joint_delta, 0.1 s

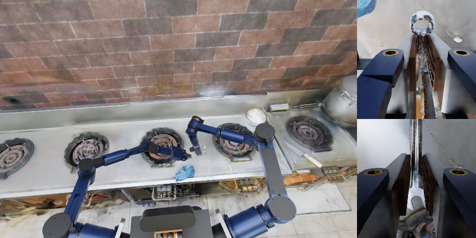R joints 6 67 -67 91 88 -36, 479 -211 115, 10 -24 -97, 99 9 8, 10. L joints 8 80 -58 57 -28 47, 474 -139 91, 13 -71 -69, 99 9 8, 8. Camera -108 -28 1222, 64 -4 -77, -8 -100 -2

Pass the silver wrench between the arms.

R495461467522464489524 L500500500500500500492
